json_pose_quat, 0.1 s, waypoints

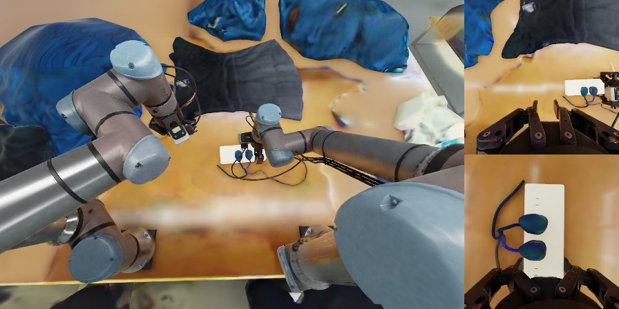R 397 -132 16, 0 0 -100, 100 7 0, 88. L 369 162 233, 2 -1 -100, 2 -100 1, 39. Camera 77 -8 764, 38 -2 -92, -2 -100 1
{"right": {"position": [0.397, -0.132, 0.016], "rotation": [0.001, 0.682, 0.731, 0.001], "gripper": 0.088}, "left": {"position": [0.369, 0.162, 0.233], "rotation": [0.004, 1.000, 0.009, 0.009], "gripper": 0.039}}

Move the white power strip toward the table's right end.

{"right": {"position": [0.398, -0.132, 0.011], "rotation": [-0.001, 0.681, 0.732, 0.003], "gripper": 0.087}, "left": {"position": [0.370, 0.163, 0.234], "rotation": [0.000, 1.000, 0.008, 0.005]}}
